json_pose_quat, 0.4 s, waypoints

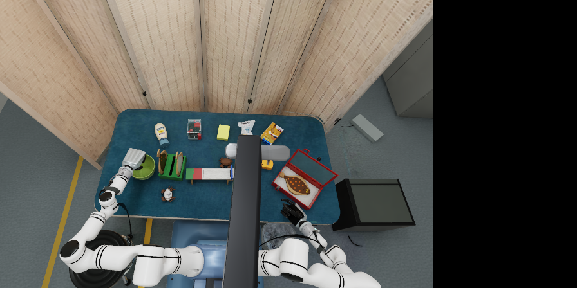R 270 -321 138, 62 60 50, 66 -6 -75, 26, tips -30 81 134, -35 121 133, -30 80 72, -46 84 67, -64 89 60. L 441 401 184, 1 -34 -94, 98 -17 8, 16, tips 33 84 132, 38 116 130, 32 81 72, 49 85 65, 66 90 57. Camera 4 31 1297, 45 -1 -89, 2 -100 2
{"right": {"position": [0.270, -0.321, 0.138], "rotation": [0.683, -0.495, 0.068, -0.533], "gripper": 0.026, "thumb": [-0.030, 0.081, 0.134], "index": [-0.035, 0.121, 0.133], "middle": [-0.030, 0.080, 0.072], "ring": [-0.046, 0.084, 0.067], "little": [-0.064, 0.089, 0.060]}, "left": {"position": [0.441, 0.401, 0.184], "rotation": [0.139, 0.757, 0.629, -0.106], "gripper": 0.016, "thumb": [0.033, 0.084, 0.132], "index": [0.038, 0.116, 0.130], "middle": [0.032, 0.081, 0.072], "ring": [0.049, 0.085, 0.065], "little": [0.066, 0.090, 0.057]}}

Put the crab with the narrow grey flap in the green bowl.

{"right": {"position": [0.270, -0.321, 0.137], "gripper": 0.032, "index": [-0.035, 0.120, 0.133]}, "left": {"position": [0.446, 0.406, 0.179], "rotation": [0.128, 0.764, 0.627, -0.087], "gripper": 0.018, "middle": [0.032, 0.081, 0.071]}}
